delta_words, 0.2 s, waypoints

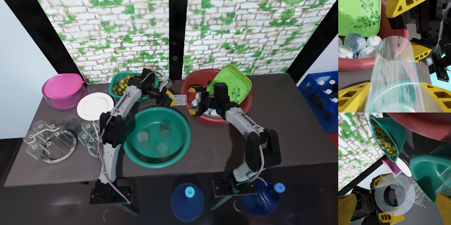R 95 761 604, -77 42 48, 1 76 -65, 94. L 1 759 609, 90 41 -10, 10 -43 -90, 55. Camera 995, -2 82 57, 100 3 0

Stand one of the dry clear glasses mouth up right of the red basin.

R left 19 up 1 away 6 cw 1 close 8 L close 41
